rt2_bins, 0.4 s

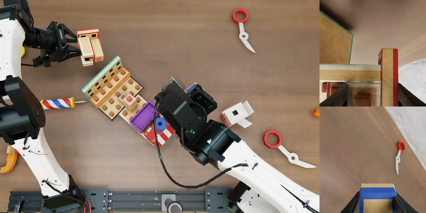R 289 -104 202, 81 -13 -58, 38 -63 68, 31. L 459 243 143, 20 -67 -71, 95 31 -2, 47. Camera 32 -2 896, 29 -1 -96, 0 -100 1

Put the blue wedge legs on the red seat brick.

0 135 160 125 111 119 158 213 128 127 129 107 145 139 172
